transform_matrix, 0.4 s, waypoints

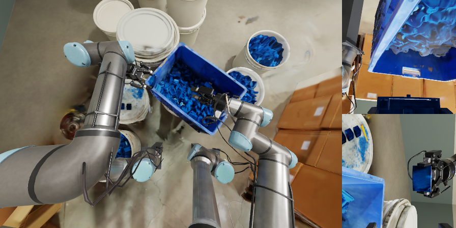R 430 -32 825, 45 84 -32, 15 28 95, 70. L 495 185 805, -31 -89 -34, 95 -32 -5, 67. Camera 248 74 1308, 13 1 -99, 2 -100 -1
right matrix: -0.881 0.155 0.447 0.430 0.473 0.278 0.836 -0.032 0.005 0.948 -0.318 0.825; gripper: 0.070
left matrix: 0.066 0.947 -0.314 0.495 0.339 -0.317 -0.886 0.185 -0.938 -0.049 -0.342 0.805; gripper: 0.067

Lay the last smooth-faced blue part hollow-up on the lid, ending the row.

right matrix: -0.881 0.151 0.448 0.416 0.473 0.275 0.837 -0.052 0.003 0.950 -0.313 0.835; gripper: 0.071
left matrix: 0.067 0.980 -0.186 0.463 0.756 -0.171 -0.632 0.332 -0.651 -0.098 -0.752 0.759; gripper: 0.028
